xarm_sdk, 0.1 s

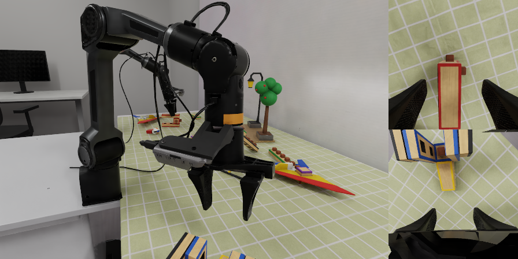R 189 -581 102, 1 -13 -99, -62 78 -10, 62. L 340 261 79, 23 -9 -97, -38 -92 0, 72. Camera 32 -842 319, 35 89 -28, 93 -36 1
right.set_servo_cartesian([188.7, -580.9, 102.3, -174.0, -4.1, -141.7])
right.set_gripper_position(526)
left.set_servo_cartesian([339.5, 260.9, 78.6, 179.9, -14.2, -22.4])
left.set_gripper_position(616)

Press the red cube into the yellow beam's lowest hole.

right.set_servo_cartesian([163.3, -629.2, 84.5, -179.1, -14.4, -137.8])
right.set_gripper_position(527)
left.set_servo_cartesian([342.0, 259.8, 79.5, 180.2, -14.8, -22.5])
left.set_gripper_position(625)
